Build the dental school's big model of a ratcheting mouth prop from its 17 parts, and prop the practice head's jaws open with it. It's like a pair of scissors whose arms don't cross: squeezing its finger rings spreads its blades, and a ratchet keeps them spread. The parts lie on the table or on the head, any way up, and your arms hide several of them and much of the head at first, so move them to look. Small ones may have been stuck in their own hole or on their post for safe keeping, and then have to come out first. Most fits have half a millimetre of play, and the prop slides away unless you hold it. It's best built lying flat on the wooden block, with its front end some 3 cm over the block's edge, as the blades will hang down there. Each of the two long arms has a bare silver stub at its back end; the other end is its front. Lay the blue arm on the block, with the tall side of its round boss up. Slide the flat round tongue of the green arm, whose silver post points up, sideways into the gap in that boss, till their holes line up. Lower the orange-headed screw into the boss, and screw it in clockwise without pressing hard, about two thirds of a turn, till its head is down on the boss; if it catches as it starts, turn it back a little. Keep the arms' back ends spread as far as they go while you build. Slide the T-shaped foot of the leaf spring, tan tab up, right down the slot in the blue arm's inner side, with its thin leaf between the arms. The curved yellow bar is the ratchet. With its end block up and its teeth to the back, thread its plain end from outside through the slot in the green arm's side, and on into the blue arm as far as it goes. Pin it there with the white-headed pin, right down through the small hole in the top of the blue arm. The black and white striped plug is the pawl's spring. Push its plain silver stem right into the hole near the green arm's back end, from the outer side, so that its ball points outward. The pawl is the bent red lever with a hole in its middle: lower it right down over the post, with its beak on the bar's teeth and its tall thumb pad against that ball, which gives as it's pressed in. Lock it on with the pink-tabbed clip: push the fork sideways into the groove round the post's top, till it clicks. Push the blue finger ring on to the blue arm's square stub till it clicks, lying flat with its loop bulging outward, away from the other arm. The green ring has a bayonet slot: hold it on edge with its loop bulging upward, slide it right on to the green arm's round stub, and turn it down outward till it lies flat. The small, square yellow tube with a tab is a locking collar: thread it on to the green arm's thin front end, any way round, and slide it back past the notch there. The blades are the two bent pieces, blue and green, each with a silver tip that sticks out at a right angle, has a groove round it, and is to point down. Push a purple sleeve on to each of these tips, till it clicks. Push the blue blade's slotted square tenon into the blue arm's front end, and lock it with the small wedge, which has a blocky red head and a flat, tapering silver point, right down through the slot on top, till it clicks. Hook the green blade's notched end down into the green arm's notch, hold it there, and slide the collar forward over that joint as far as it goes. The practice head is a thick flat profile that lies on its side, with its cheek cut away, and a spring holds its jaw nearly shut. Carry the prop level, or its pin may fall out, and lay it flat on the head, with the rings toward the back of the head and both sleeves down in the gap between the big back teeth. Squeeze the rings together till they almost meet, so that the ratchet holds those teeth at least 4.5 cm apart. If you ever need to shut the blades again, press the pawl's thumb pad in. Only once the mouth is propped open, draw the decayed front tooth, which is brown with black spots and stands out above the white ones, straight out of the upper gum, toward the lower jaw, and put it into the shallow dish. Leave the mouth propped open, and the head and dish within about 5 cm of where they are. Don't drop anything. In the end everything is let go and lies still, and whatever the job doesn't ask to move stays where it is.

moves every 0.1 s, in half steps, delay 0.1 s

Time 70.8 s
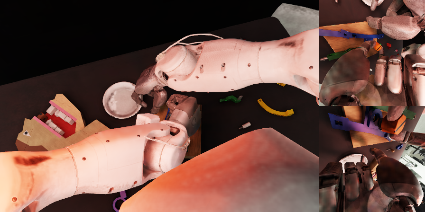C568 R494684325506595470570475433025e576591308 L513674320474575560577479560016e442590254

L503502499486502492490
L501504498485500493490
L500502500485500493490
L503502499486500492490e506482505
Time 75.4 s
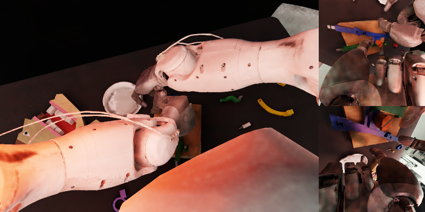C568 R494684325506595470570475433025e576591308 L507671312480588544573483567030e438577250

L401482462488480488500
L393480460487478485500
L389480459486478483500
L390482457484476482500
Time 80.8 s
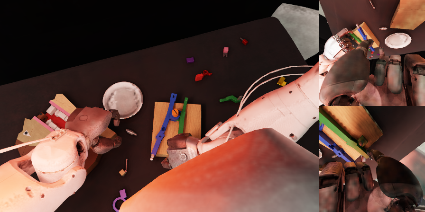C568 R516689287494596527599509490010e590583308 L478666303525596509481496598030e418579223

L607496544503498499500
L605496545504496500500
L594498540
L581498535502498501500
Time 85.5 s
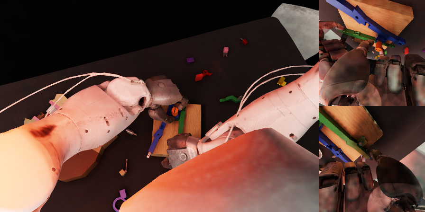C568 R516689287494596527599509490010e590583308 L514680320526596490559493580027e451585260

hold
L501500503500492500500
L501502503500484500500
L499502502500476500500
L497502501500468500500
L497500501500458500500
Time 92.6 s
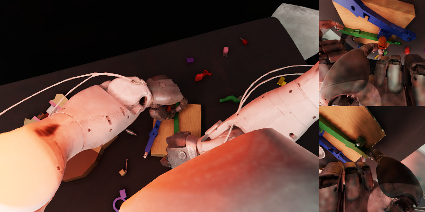C568 R515688288494596528599510490010e590583308 L515681320527596488560493579000e452587261

R504502491 L494500508e491508496
R503504493 L492500507
R503504493 L492500507
R504502491 L492500507
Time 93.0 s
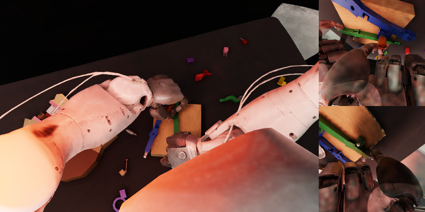C568 R515688288494596528599510489010e590583308 L515681320526596488560493580000e451587260

R504502491 L492500507
R504504491 L492500507
R504504491 L492500507
R503502493 L492500507
R503502493 L492500507
R504504491 L492500507
R504504491 L492500507
R504502491 L492500507502498501529
R504502491 L492500507502498501529
R502502495 L492502503501498503520
hold
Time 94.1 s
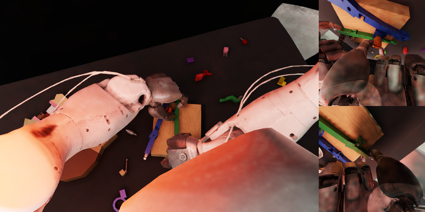C568 R516688287494596527599509490010e590583308 L513681321526596490559493580027e451587260

hold
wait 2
L482498501500492500500
L467496500500482500500
L475496502500474500500
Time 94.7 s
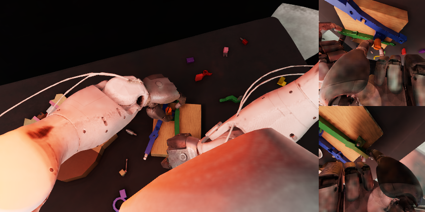C568 R516688287494596527599509490010e590583308 L510681321526596492554493584028e449586259

L491496500501472498500
L497498501501464498500
L500498500500454500500
L501498498500444500500
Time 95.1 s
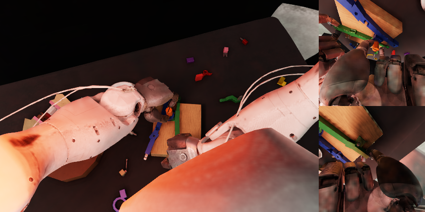C568 R516688287494596527599509490010e590583308 L508681321527596499528493596028e445584256

L502498501500438500500
L502498501500446500500
L503498499501454498500
L503498499501466498500
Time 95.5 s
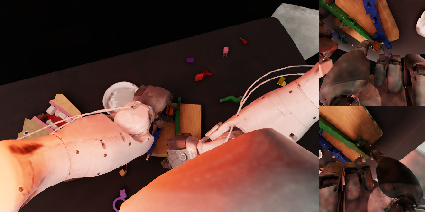C568 R516688287494596527599508490010e590583308 L508680321525596511484493598028e444583256

L503498499500476500500
L503500499500488500471
L504500500501498498471e510490507
L500498504501498498486e509490504
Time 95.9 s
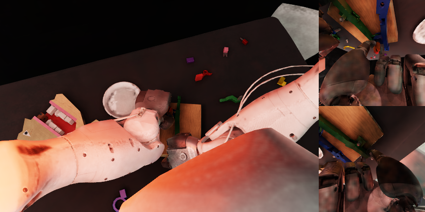C568 R516688287494596527599509490010e590583308 L509681321525596513477493597017e445584257

L500496504502500501486
L499496502502500501486
L499498502502508501490
L498500504500518500490
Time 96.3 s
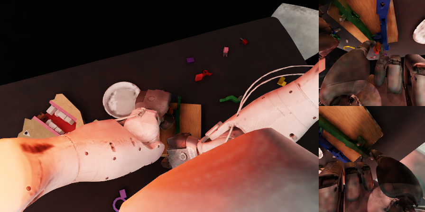C568 R516688287494596527599509490010e590583308 L509681321525596512482493598017e445582257

L498500504500532500490
L497500503502540501490
L495500502502548501490e504492502
L497500503500556500490e508498506
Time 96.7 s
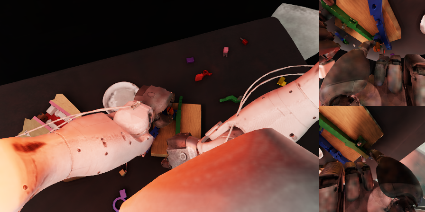C568 R516688287494596527599509490010e590583308 L509681321528596505509492599017e445583257

L497500501499560502490
L497502501499560502490
L497502501501552503490
L499502502502544501490
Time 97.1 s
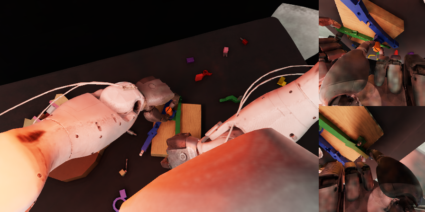C568 R516688287494596527599509490009e590583308 L509681321527596492551493586017e449585259

L499502502500534500490
L498502504500524500490
L497502503502510501490
L497502503e495508498
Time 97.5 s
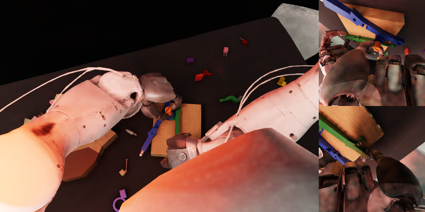C568 R516688287494596527599509490009e590583308 L509681321526596487566492575017e451588260

L497500503
L497500503
L497502503
L497502503
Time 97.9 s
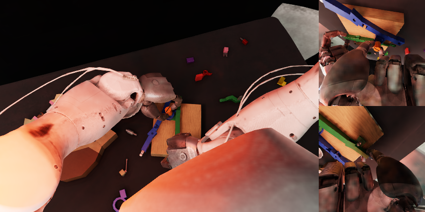C568 R516688287494596527599509490009e590583308 L509681321526596488566492575017e450588260

L497500503
L497500503
L497502503
L497502503
L497500503
L497500503
L497502503
L500498500499490502490
L502494496499482502490
L502494496500472500490
L501496498500466500490
L500498500500462500490
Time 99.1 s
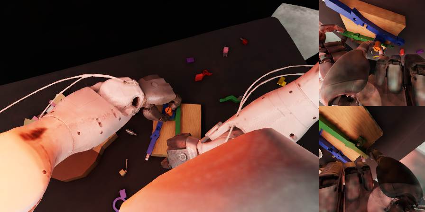C568 R516688287494596527599509490009e590583308 L509680320527596492550493586017e447585258

L500498500500460500490
L500498500500460500490
L499498502500462500490
L499498502500462500490
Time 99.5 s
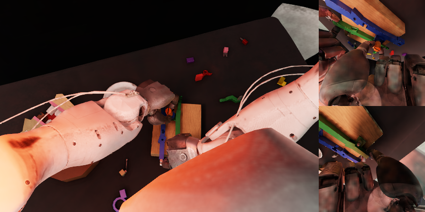C568 R516688287494596527599509490009e590583308 L510680320527596500523493597017e445583256

L500498500503460499490
L500498500503462499490
L499500502500464500490
L499500502500470500490
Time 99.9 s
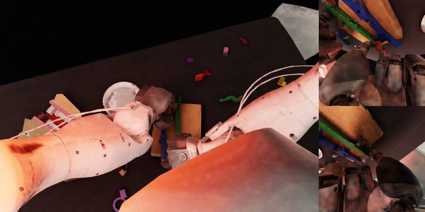C568 R516688287494596527599509490009e590583308 L510680320526596509494493600014e444582256

L502498501500478500490
L500498500500490500490
hold
L502500501500508500490
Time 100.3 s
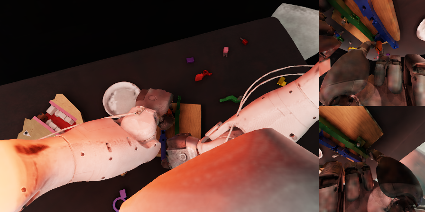C568 R516688287494596527599509490009e590583308 L510680320526596511486493599013e444583256

L502502501500516500490
L500502500500528500490
L497500501500536500491
L497500501500546500491
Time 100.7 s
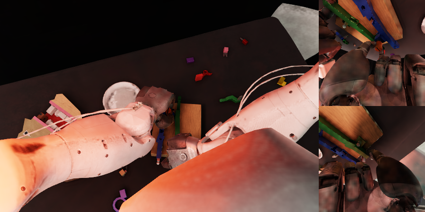C568 R516688287494596527599508490009e590583308 L510680320528596505505493600013e444583256

L497502501500552500491
L497502501500554500491
L497502501501554503491
L497502501501546503491
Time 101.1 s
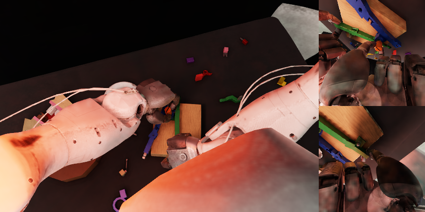C568 R516688287494596527599509490009e590583308 L510680320527596494545493589011e446585257

L499500502500540500492
L498500504500530500493
L499500506502520501495
R502502496 L499500506502508501500
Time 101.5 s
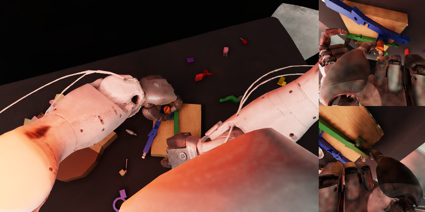C568 R516688287494596528599509490009e590583308 L510681319525596487566493575007e450587260

R502502496 L498500505
R502502496 L498498505
R502502496 L498498505
R502502495 L498500505
R502502495 L498500505
R501502494 L498498505
R501502494 L498498505
R502502495 L498500505
R502500495 L498500505
R502500495 L498498505
R502502495 L498498505
R501502494 L498500505
R501502494 L498500505502500501526
R502502495 L498498505502500501526
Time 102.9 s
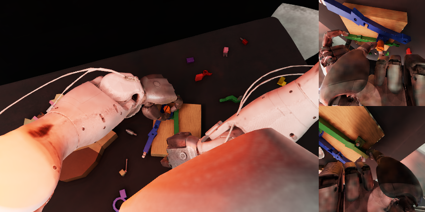C568 R516688288494596528599509490009e590583308 L510681320525596487566493574011e451588260

R502502495 L498498504502498501517
hold
hold
hold
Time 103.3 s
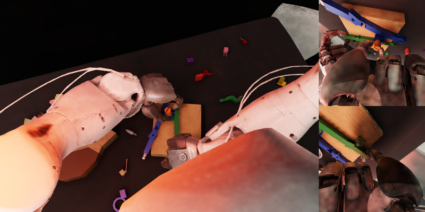C568 R516689287494596527599509490009e590583308 L509680321525596488565492576027e450587259

hold
L497500501500492500500
L494500504500484500500
L494498504500474500500
L497500503498466499500
L497500501498458499500
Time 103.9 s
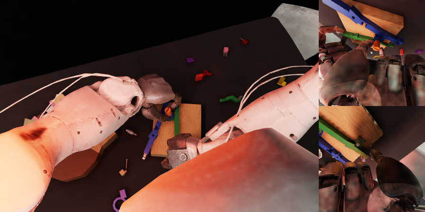C568 R516689287494596527599509490009e590583308 L509680321527596493551492586027e447585258

L498500499500452500500
L498498499500450500500
L498498499500450500500
L500498500500456500500
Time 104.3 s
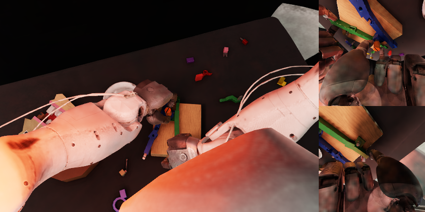C568 R516689287494596527599509490009e590583308 L508681321528596503516493598027e444583256

L500498500500464500500
L500500500500474500500
L500500500500480500500
L503500499500490500472
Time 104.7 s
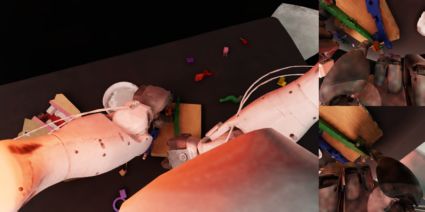C568 R516689287494596527599509490009e590583308 L508680321526596509494493600021e444583256

L503500499500498500472
L499498502500500500487
L499498502500500500487
L499500502500498500487
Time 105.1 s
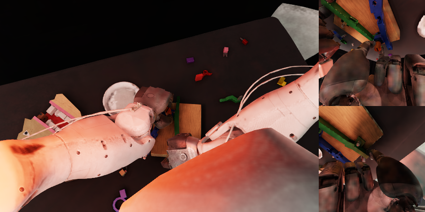C568 R516689287494596527599509490009e590583308 L509681321526596508494493600016e444583256

L499500502500506500490
L499500502500516500490
L497502501500526500490
L497502501500532500490
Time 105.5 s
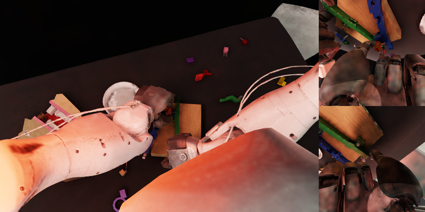C568 R516689287494596527599509490009e590583308 L509681321528596504509493599015e444583256

L497500503500540500490
L497500503502546501490
L495502502502548501490
L497502503499548502490
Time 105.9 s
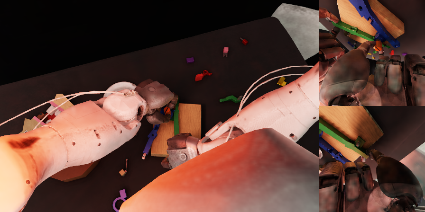C568 R516688287494596527599509490009e590583308 L509681320528596496540492592014e446585257

L497502503499540502490
L496502505501534503490
L494502504502526501490
L495502506502518501491
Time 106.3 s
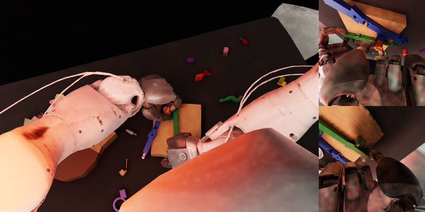C568 R516688287494596527599509490009e590583308 L510681320526596488563493577012e449588259

L495502506501508503492
L495502506501500503492e495508498
L493502506e493508497
L492500507
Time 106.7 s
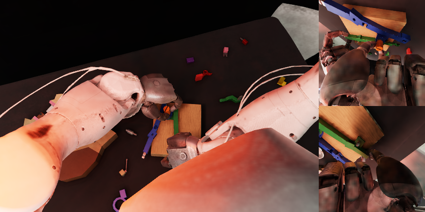C568 R516688288494596528599509490009e590583308 L510681320525596486567493574011e450589260

L492500507
L493502506
L495502506
L492502507
L492502507
L493500506
R500500496 L493500506
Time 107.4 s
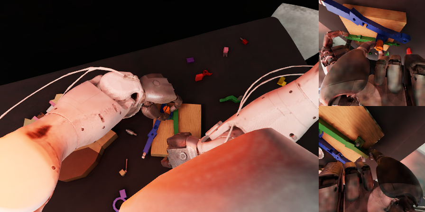C568 R516688288494596528599509490009e590583308 L510681320525596486567493574011e450589259

R500500496 L492502507
R502500496 L495502506
R502502496 L495502506
R500502496 L493502506
R501500494 L491498505502486501493
R502500495 L490496507502478501493
R502502496 L490496507500468500493
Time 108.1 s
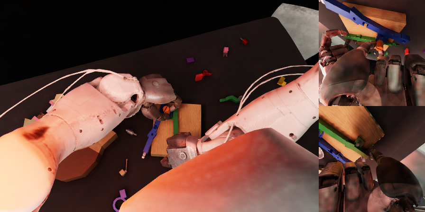C568 R516688288494596528599509490009e590583308 L509681320526596489561493579010e448588258

R502502496 L493498506500460500494
R502502495 L493498506501456503494
R502502495 L493498506501454503500
R502502496 L491498505502454501500
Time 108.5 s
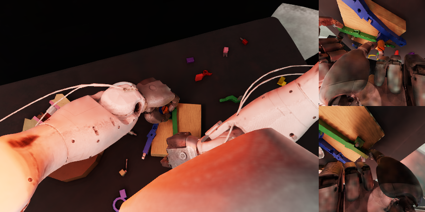C568 R516688288494596528599509490009e590583308 L509681320528596496535494594003e444585256

R502502495 L492498507502456501500
R502502495 L492498507502456501500
R502502495 L492498507502454501500
R502502495 L490498507502454501500
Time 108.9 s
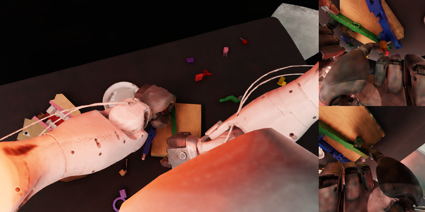C568 R516688288494596528599510490008e590583308 L509681320527596506503493600000e442585255

R502502495 L493498506502458501500
R502502495 L494498504500468500500
R504502495 L496500500500474500500
R503504497 L497500501500486500500
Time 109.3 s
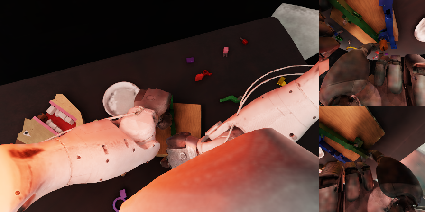C568 R515688287493596527599510490008e590583308 L509680320525596513478492597000e443585255

R503504497 Le510490507
R503502497 L497502501499508502500e508484506
L497502503499518502500
L495502502500530500500
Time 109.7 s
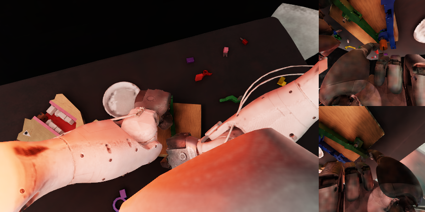C568 R516688287494596527599509490008e590583308 L509680320526596511484493598000e444584256

L495502502500540500500
L493502501501550503500
L492502503501556503500
L491502505499556502500
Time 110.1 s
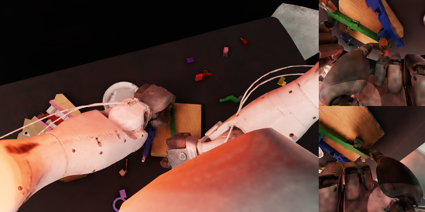C568 R515688287494596527599509490008e590583308 L510680320529596501523493597000e444584256

R503502497 L490504507499556502500
R503502497 L490504507501550503500
R503502497 L490504507501542503500
R502504495 L490502508501530503500
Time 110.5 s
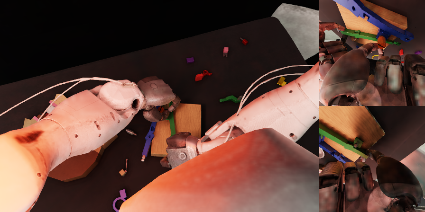C568 R515688288494596528599510490008e590583308 L510680320527596488559493580000e448587258

R502504495 L491504509503520503500
R503502493 L491504509504508502500
R503502493 L491502509
R503504493 L490502507
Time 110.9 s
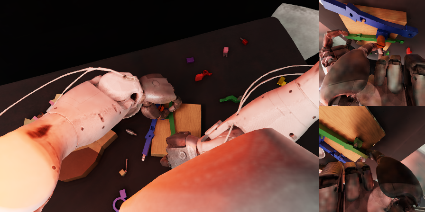C568 R515688288494596528599510490008e590583308 L510680320526596487567492574000e450589260

R503504493 L490502507
R503502493 L490502508
R503502493 L490502508
R503502493 L490502507
R503502493 L490504507
R503502493 L490504507
R503502493 L490502507
R503502493 L490502508
R503504493 L490502508
R503504493 L490502507
R503502493 L490504507501498503529
R503502493 L490504507501498503529
R503502493 L491506500498498504520
R503502497 L496502500
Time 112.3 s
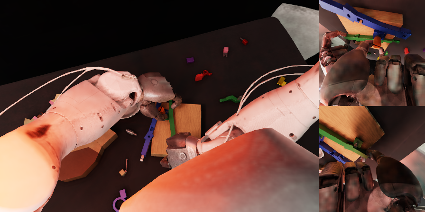C568 R516688287494596527599509490008e590583308 L508681321525596488566492575027e450589260

hold
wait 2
L488498501500492500500
L478496501500484500500
L479496502500478500500
